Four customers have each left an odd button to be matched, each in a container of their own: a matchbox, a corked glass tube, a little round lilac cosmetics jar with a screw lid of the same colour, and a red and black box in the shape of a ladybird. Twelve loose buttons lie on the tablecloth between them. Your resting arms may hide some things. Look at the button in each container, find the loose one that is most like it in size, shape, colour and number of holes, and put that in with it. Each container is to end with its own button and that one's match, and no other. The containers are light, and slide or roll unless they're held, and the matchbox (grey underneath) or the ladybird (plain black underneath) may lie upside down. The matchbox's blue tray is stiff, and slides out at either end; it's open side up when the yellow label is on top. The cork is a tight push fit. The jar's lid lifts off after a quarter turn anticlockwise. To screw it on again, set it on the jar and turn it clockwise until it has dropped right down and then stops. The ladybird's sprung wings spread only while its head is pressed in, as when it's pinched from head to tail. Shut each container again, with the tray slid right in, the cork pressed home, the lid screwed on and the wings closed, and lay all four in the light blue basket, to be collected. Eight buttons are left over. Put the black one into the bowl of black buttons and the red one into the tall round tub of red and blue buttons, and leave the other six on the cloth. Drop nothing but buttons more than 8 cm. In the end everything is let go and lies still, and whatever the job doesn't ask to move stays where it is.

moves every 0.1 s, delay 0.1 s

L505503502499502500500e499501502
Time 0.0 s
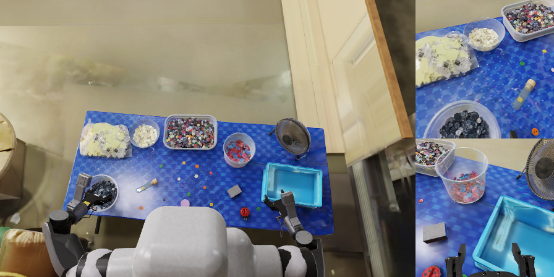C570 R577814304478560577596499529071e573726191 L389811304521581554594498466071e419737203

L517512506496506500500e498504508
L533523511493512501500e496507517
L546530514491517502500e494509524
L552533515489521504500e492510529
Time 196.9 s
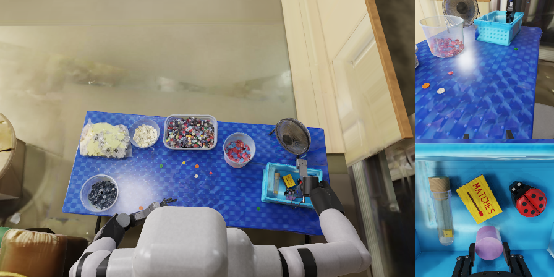C570 R605841305500600500599500485042e606721245 L469843292582549531536500407058e410742233

R499501500500500501514
R499500500500500501511
R500500500500500500508
hold
hold
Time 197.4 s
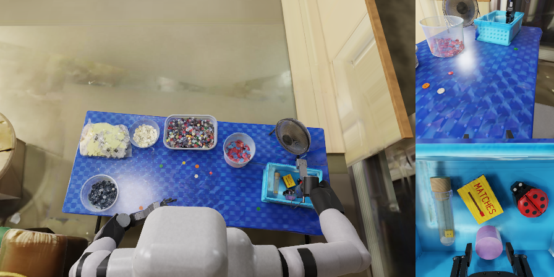C570 R604841305499600500599501484052e607721245 L469843292582549531536500407058e410742233

hold
R500487500
R500475500
R503462500
R503454499
R503451499
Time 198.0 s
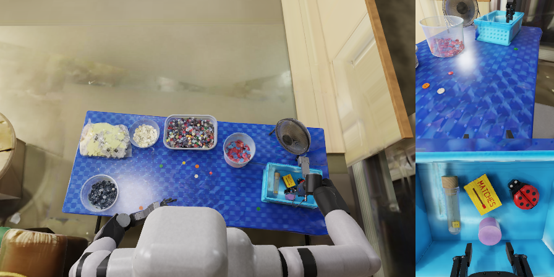C570 R604830306499600500599501484052e611715242 L469843292582549531536500407058e410742233

R502451498
R485458497e515467499
R468465497e509477502
R476481498
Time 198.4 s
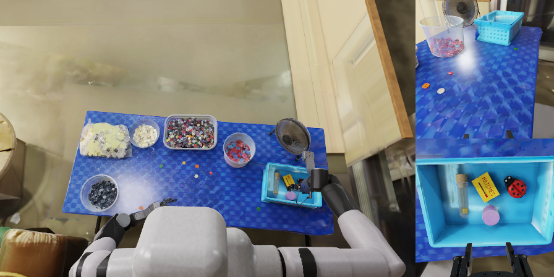C570 R598810305500600500599500483052e617703239 L469843292582549531536500407058e410742233

R493494500
hold
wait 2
L503500501500504502500e498499504
L508500501500516507500e493497514
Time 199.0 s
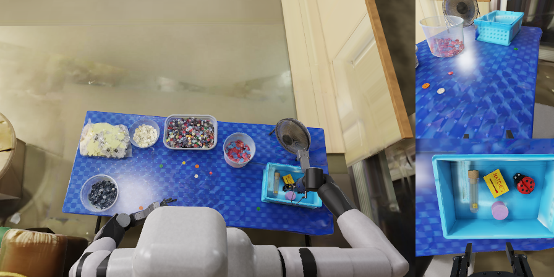C570 R596808305499600500599501485052e618701240 L469843292582549529534500406058e409741235

L508500502501529514500e487493527
L496500508503537521500e482489536
L477500513505539527500e480484540
L459498522507535531500e479480539
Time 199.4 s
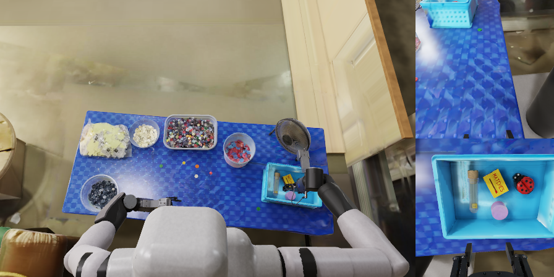C570 R596808305499600500599501485052e618701240 L469845291573569496491504401058e405739244

L449494527507529532500e480479534
L452490528507521527500e485481527
L469491522505512516500e490487516
L487496509502504506500e496495507
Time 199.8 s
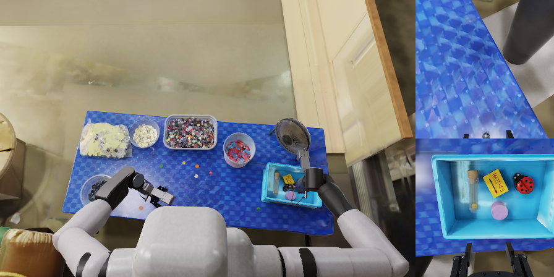C570 R596808305499600500599501485052e618701240 L449843301533593482452500412058e398732256

L496500502
L498501499
hold
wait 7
L501503499500500500467
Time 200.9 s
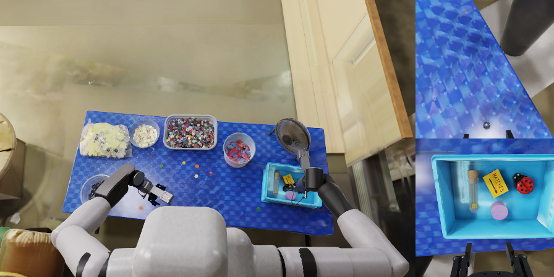C570 R596808305499600500599501485052e618701240 L448843302531593483452500412058e397731257

L502506498500500500467
L503508498500501500478
L504507498500501500495
L504506498
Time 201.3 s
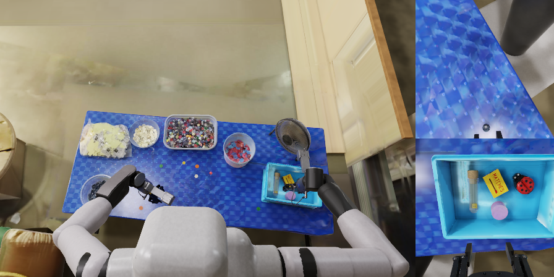C570 R596808305499600500599501485052e618701240 L449845301531594483452500413025e399731258

L504505499
L503505499
L503504498
L503504498
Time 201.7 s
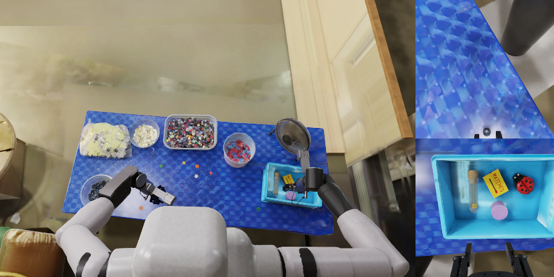C570 R596808305499600500599501485052e618701240 L450847301531594483452500412025e400732258

L503504498
L503504499
L503504499
L503504499
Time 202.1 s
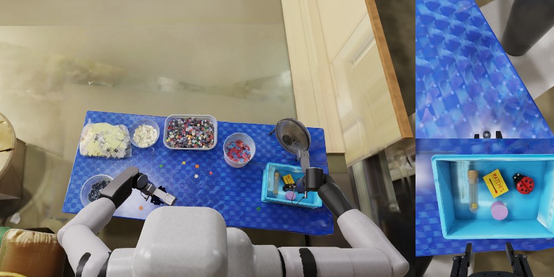C570 R596808305499600500599501485052e618701240 L451849300531594483452500412025e401733258

L502504499
L501504500
L501505500
L501504500
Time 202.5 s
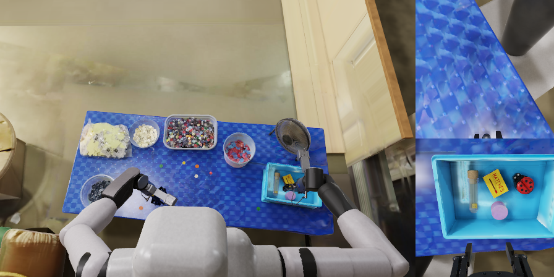C570 R596808305499600500599501485052e618701240 L451851300531594483452500412025e402734258

L501502500
hold
hold
hold
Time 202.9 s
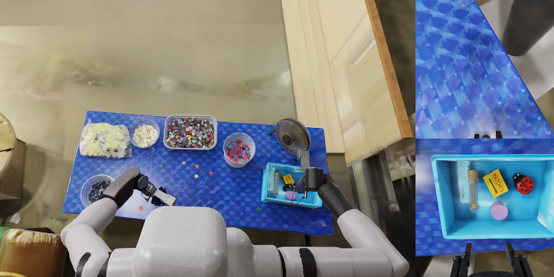C570 R596808305499600500599501485052e618701240 L451851300531593483451500413025e403734259

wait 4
L500501501500500500495
L500501501500500500495
L500502500500500500495
L500503500500500500495
L500502500500499500495
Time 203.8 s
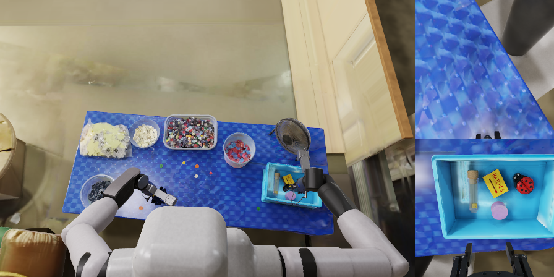C570 R596808305499600500599501485052e618701240 L451852300531593482451500413020e404734259

L499501499500499500495
L499501499500499500495
L499500499500500500495
L499494499500500501495
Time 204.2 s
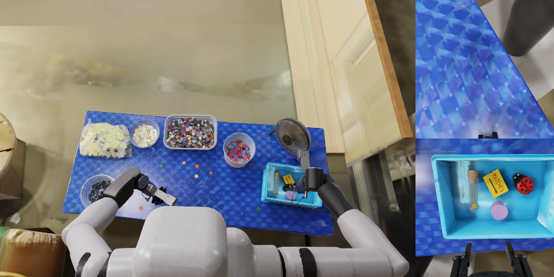C570 R596808305499600500599501485052e618701240 L451852300532593483451500413013e403734259

L499488500500499501495
L500485500500500500495
L499485499500500500495
L499485499500499500508
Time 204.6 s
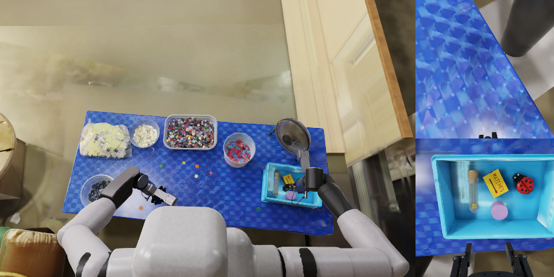C570 R596808305499600500599501485052e618701240 L451847300531594483451500413012e401733258

L499485499
L499491500
L500491500
L500487499
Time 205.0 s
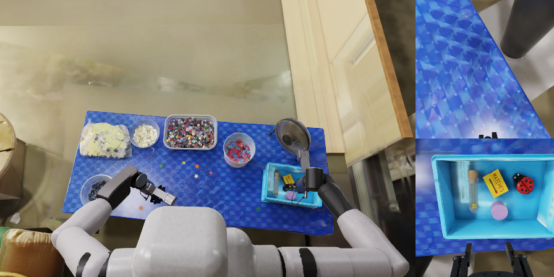C570 R596808305499600500599501485052e618701240 L451843300531594483452500413012e397731256

L500484500
L499485499
L499485499
L499485499
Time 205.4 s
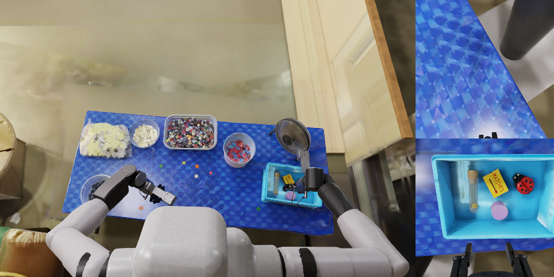C570 R596808305499600500599501485052e618701240 L451836300531594483452500412012e394728255

L499490500
L499496500
hold
hold
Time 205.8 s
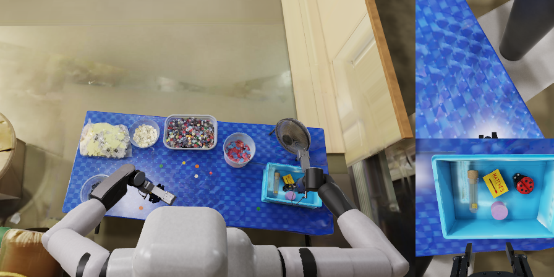C570 R596808305499600500599501485052e618701240 L451834300531594483452500412012e391726253

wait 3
L484501501499497501500e496497497
L443500504498487504500e483487487
L390496506498476508500e469473476
L354485508500471511500e462461471
L346471507503472513500e465455472
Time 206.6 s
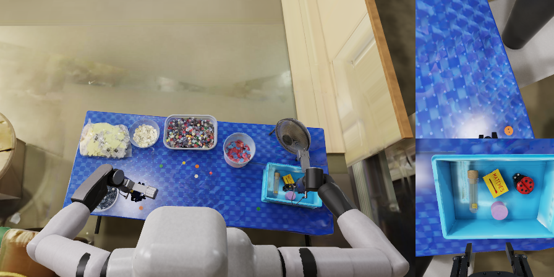C570 R596808305499600500599501485052e618701240 L414831303528596490479495402012e383718248

L367462507505477512500e472457477
L414470504504486508500e483470486
L464486501502495504500e494487494
L494498500
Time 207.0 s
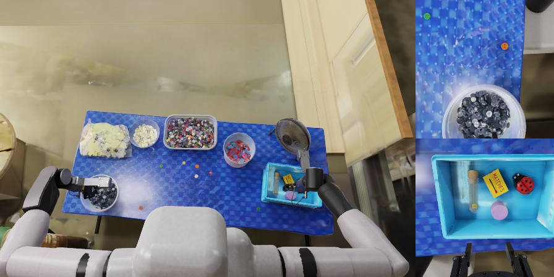C570 R596808305499600500599501485052e618701240 L377819305517599500502500400012e375706241

hold
hold
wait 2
L499511501e504509502
L499532501e513525507
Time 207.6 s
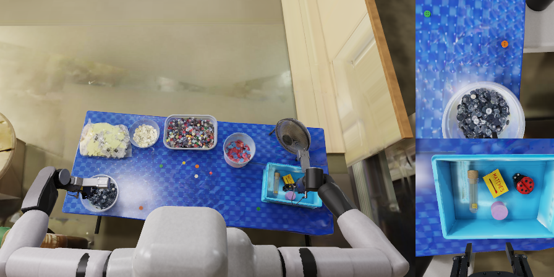C570 R596808305499600500599501485052e618701240 L377821305517599500501500400012e376708241

L502537499e516529509
L504521498e509516504
L501505501
L499499502
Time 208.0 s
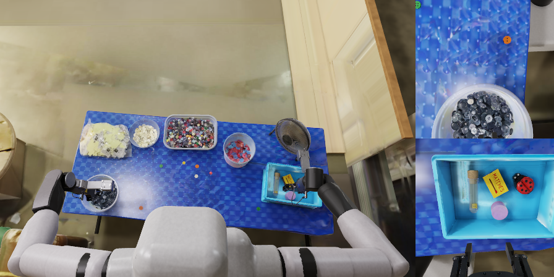C570 R596808305499600500599501485052e618701240 L377830305517599500501499400012e379714243

hold
hold
hold
L500500500500500500540
L500500500500500500540
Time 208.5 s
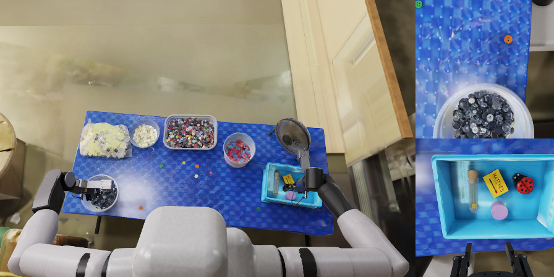C570 R596808305499600500599501485052e618701240 L377830305517599500501500400018e379714243

L500500500500500500540
L500500500500500500528
L500500500500500500515
L500500500500500500506
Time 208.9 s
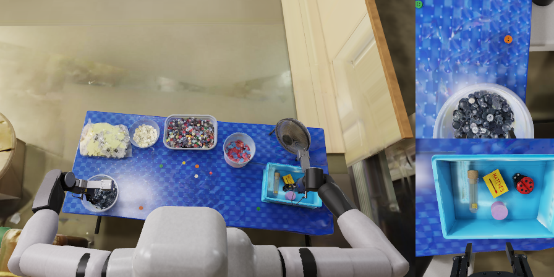C570 R596808305499600500599501485052e618701240 L377830305517599500501500400067e379714243

hold
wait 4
L500494500
L500488500
L499485500
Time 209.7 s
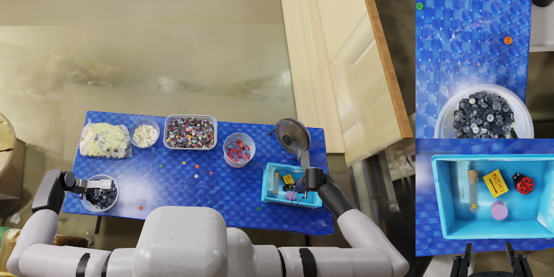C570 R596808305499600500599501485052e618701240 L378828306517599500501500400070e378713243

L499485499
L499485499
L499486499
L499488499
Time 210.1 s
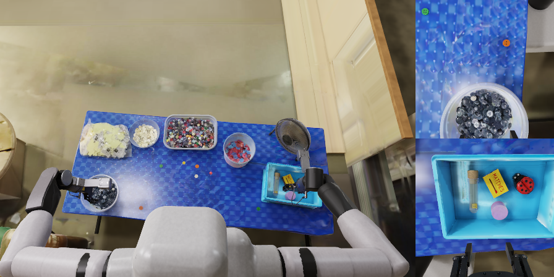C570 R596808305499600500599501485052e618701240 L378822306517599500501500400070e376709241

L499493499
L499498499
hold
hold
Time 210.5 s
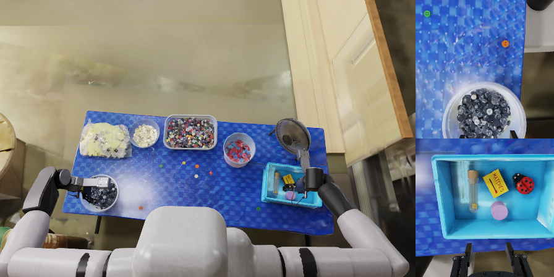C570 R596808305499600500599501485052e617702240 L377820306517599500501500400070e375707240

R494505503e497508501
R476519510502499500500e488527505
R448532523505496501500e476548512
R421535536507492502500e464559523
R405525547509489502500e456557532
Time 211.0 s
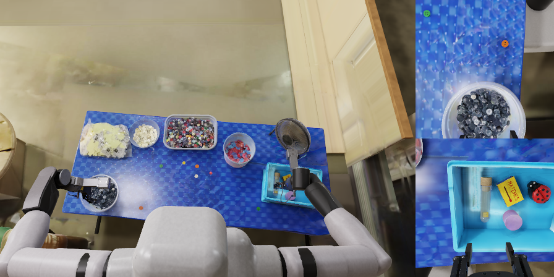C570 R584817311502600504599499489052e612713243 L377820305517599500501500400070e375707240

R408511548510488501500e456544534
R434502535508491501500e469526525
R469499516504496501500e486510512
R493499505
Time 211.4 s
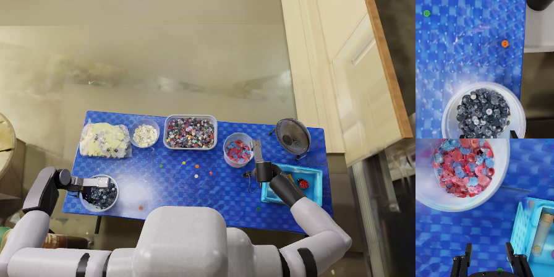C570 R554822326499599516600500503052e598729253 L377820305517599500501500400070e375707240

hold
hold
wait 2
R496504502e496503502
R485514506499502501500e485511507
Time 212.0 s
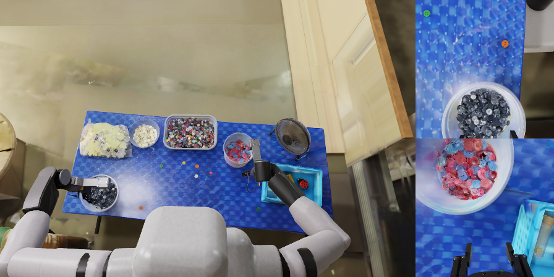C570 R554822327500599516600500503052e596730255 L377820305517599500501500400070e375707240

R467524510499503502500e470519513
R450531513499503502500e456524519
R436533513499502502500e446524522
R428530512e439519524
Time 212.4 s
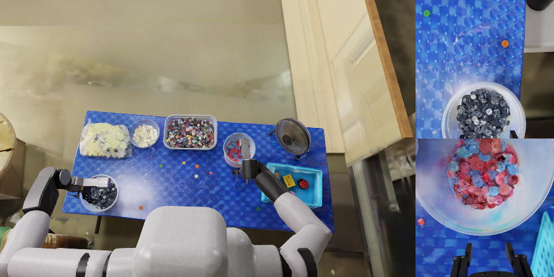C570 R541833331500599515600500498052e583736260 L377820305517599500501500400070e375707240

R425524509500498501500e439513522
R430516506500496500500e443507519
R443508504501496500500e454502515
R464503503e472500509
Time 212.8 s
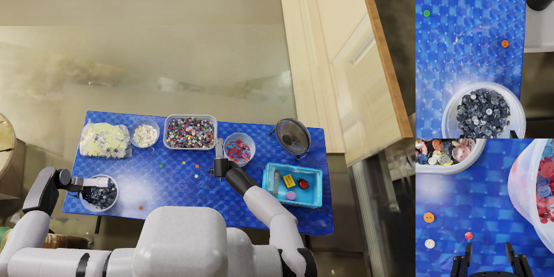C570 R514842335500599515600500501052e562742268 L377820305517599500501500400070e375707240

R486501501e488499504
R497500501
hold
hold
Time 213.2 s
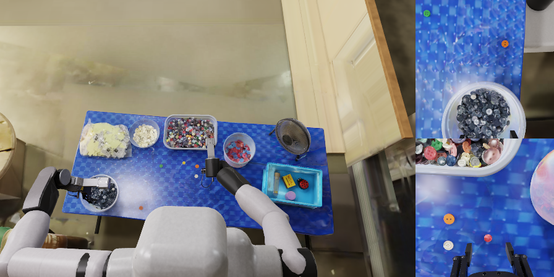C570 R508842335499599516600500502052e556741270 L377820305517599500501500400070e375707240

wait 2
R499507500500500500474
R499513500500500500474
R500514499500500500485
R500511500
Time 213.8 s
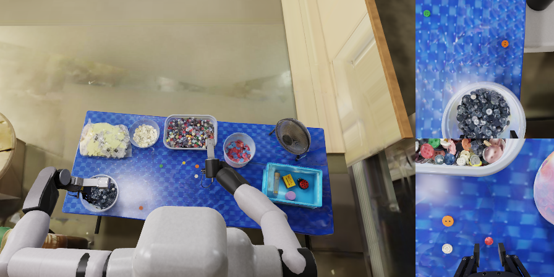C570 R508846335499599516600501502027e554741271 L377820305517599500501500400070e375707240

R500508500
R500506500
R500506500
R500504500
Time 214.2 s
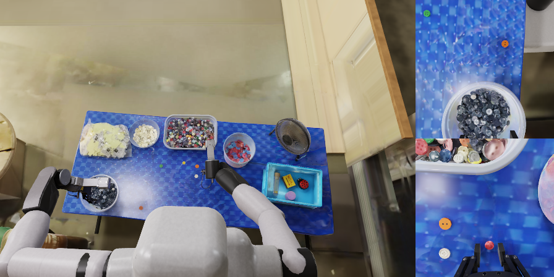C570 R508849335499599516600501502027e552741272 L377820305517599500501500400070e375707240

R500503500
R500504501
R500505500e497496507
R500503500
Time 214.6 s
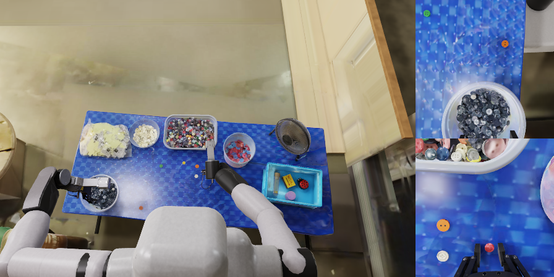C570 R507851335499599516600501502027e551740273 L377820305517599500501500400070e375707240

R501501502
R502501500
R502501499
hold
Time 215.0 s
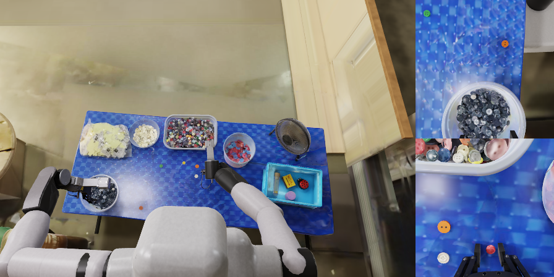C570 R507851336499599517600501502027e550740274 L377820305517599500501500400070e375707240

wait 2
R501501499499500500495
R501502499499500500495
R500502499500500500495
R499502499500500500495
R499502498500500500495
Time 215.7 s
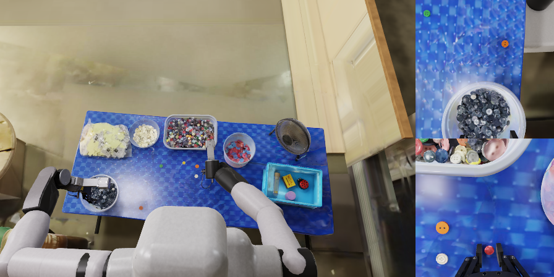C570 R508851336499599516600500502020e550740274 L377820305517599500501500400070e375707240

R499501498499500500495
R499500498499500500495
R499500498500500500495
R499479499500500500495
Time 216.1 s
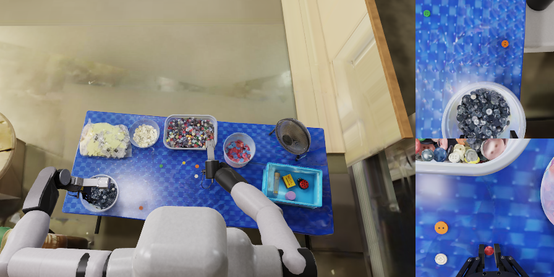C570 R508852335500599516600500502014e552740273 L377820305517599500501500400070e375707240

R499458500500500500495
R499448503501500501495
R499448501500500501508
R499448501
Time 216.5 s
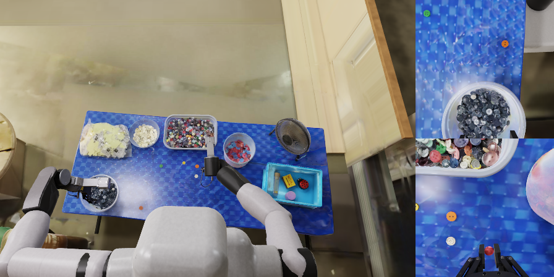C570 R508835335501599515600499502014e559741271 L377820305517599500501500400070e375707240

R498448502
R499470502e511498500
R499491502e507497503
R502499502
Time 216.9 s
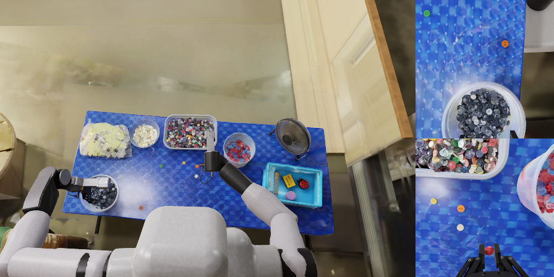C570 R508820335500599515600500502014e563741269 L377820305517599500501500400070e375707240

R500499502
R500499502
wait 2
R518493516505505501500e510499496
R563477549515515500500e530497488
